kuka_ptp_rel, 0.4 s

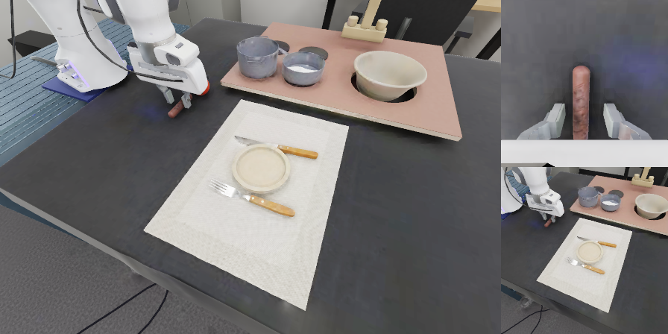R joints -4 15 5 -168 23 184 -67, 305 -25 24, 0 -1 -100, -100 -1 0, 46. Camera 697 -399 389, -25 53 -81, 92 39 -2

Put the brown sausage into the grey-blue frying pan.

PTP_REL {A1 -0.68, A2 1.03, A3 0.62, A4 0.30, A5 0.03, A6 0.77, A7 -0.14}
GRIP(46.3)
